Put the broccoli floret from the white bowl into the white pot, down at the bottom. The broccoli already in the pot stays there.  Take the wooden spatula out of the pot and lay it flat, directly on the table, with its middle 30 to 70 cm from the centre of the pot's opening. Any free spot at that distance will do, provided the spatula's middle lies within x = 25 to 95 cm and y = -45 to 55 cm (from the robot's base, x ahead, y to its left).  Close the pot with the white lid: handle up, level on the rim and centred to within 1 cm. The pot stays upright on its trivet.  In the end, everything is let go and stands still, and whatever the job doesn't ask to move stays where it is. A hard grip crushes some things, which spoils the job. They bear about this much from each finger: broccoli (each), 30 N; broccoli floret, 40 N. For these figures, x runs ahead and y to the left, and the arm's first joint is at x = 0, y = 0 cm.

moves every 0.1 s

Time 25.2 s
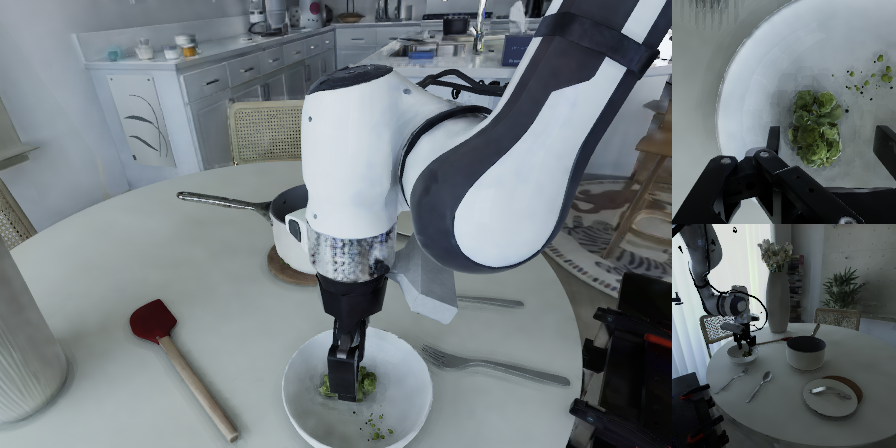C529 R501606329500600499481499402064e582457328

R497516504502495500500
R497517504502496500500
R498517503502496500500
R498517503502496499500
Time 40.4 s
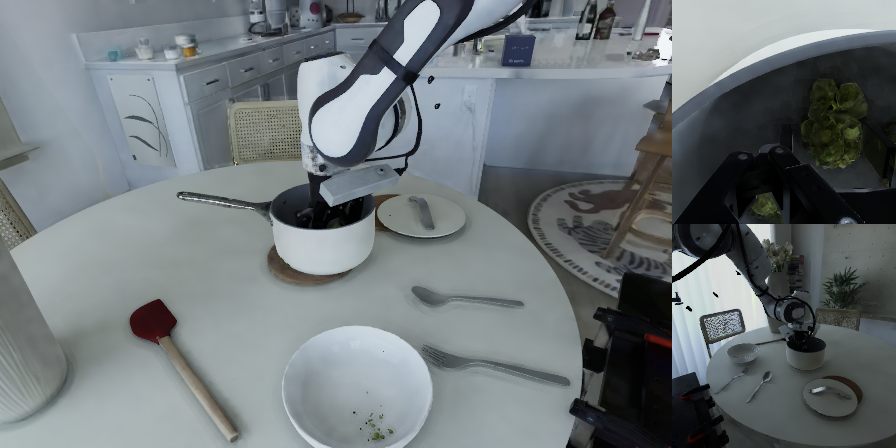C529 R494611406500600501417501444051e575477352

hold
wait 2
R500488500
R500475500
R500454500
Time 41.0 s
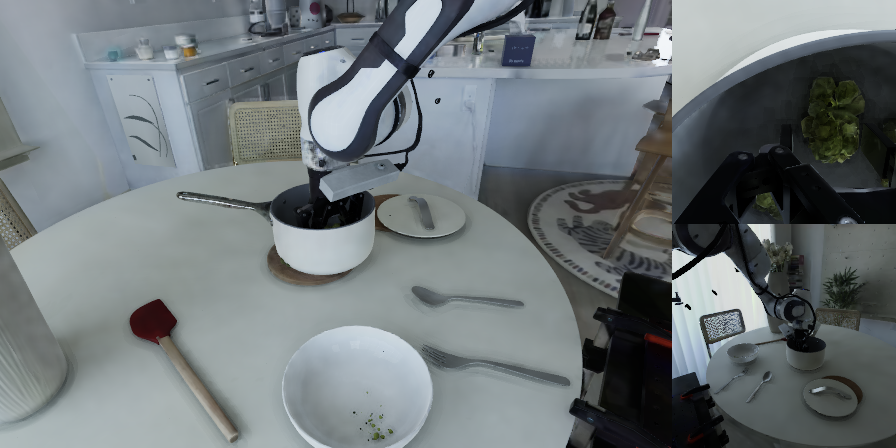C529 R494607407501600501417501444051e576475351

R500437499500501500500
R500426498500505501500
R501421497499508501500
R513428504499512501500
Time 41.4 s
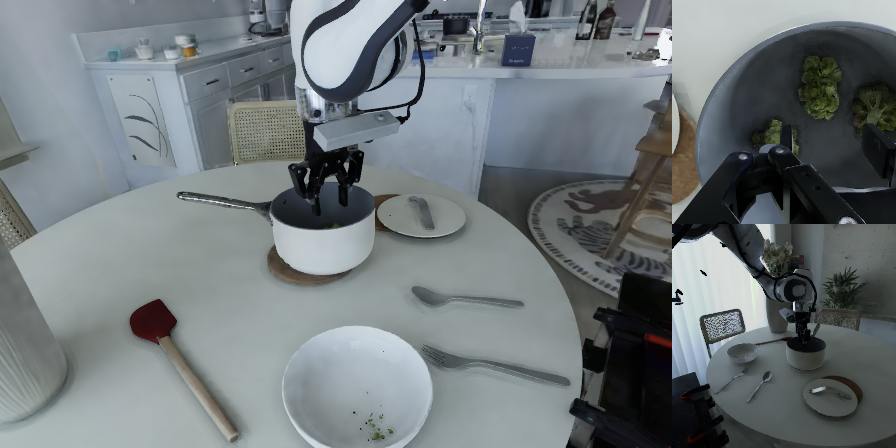C529 R494586408501600502415502447051e582467346

R524437513499514501500
R533462522499513501500
R538484527499512501500
R539500528499510501500
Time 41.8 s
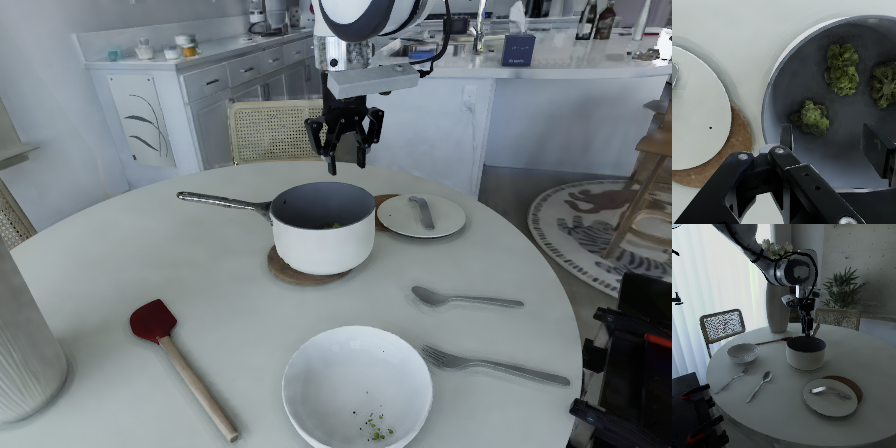C529 R504572414502600503409503458051e589460343

R527507519498508501500
R524508520499507502500
R523507522500506503500
R527507527500507503500
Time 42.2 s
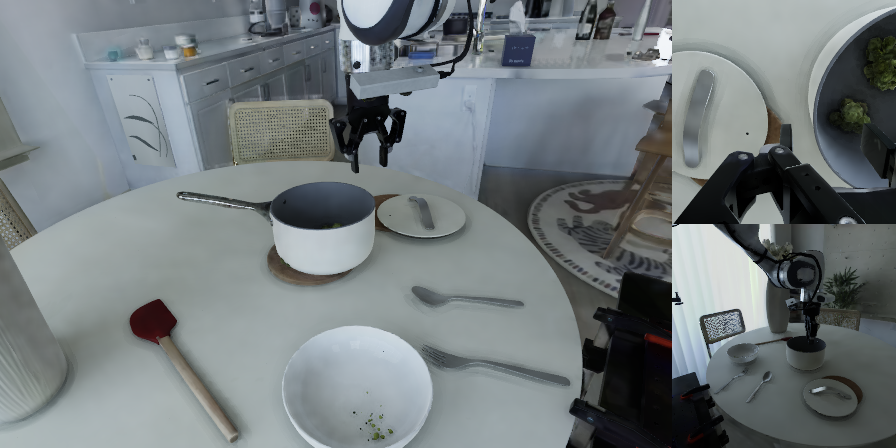C529 R514574421504600501406504465051e591459345

R520505522500505504500
R521507524501505504500
R522509525501505504500
R527511528501505504500
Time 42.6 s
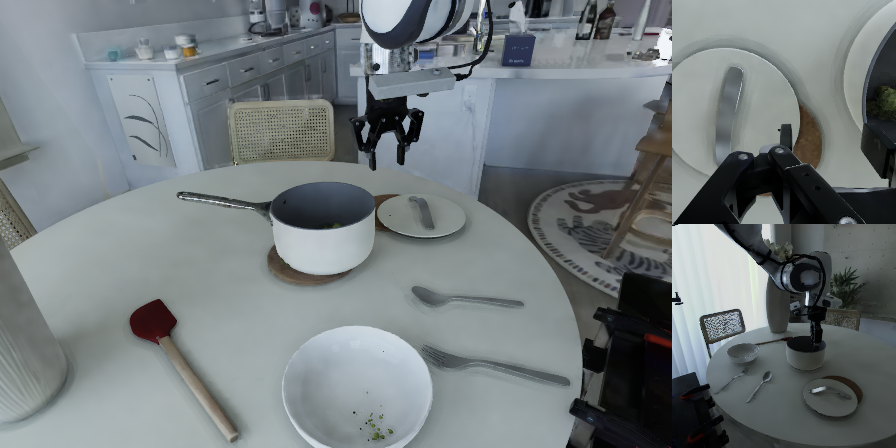C529 R523576427504600501404504472051e593459347

R520509523501504504500
R520512525501504503500
R520516526501504503500
R523520529501505503500
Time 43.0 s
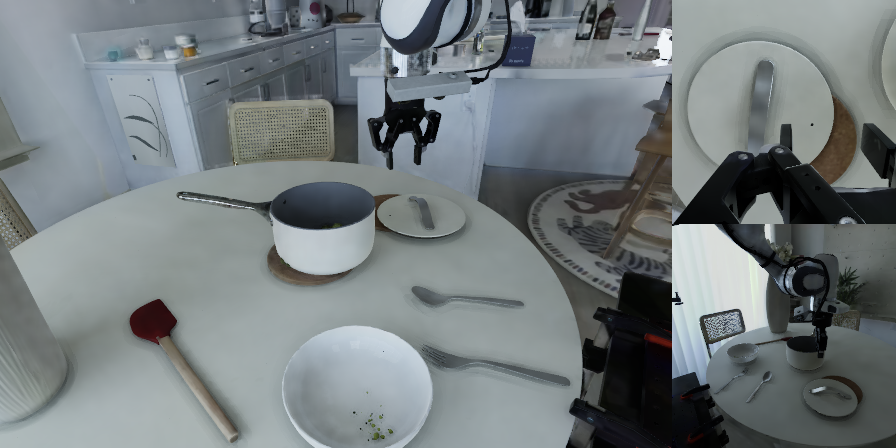C529 R532579434504600501403505478051e595459349

R516519525501504504500
R514523525501503504507
R511524524501503504507
R510524523501503503500
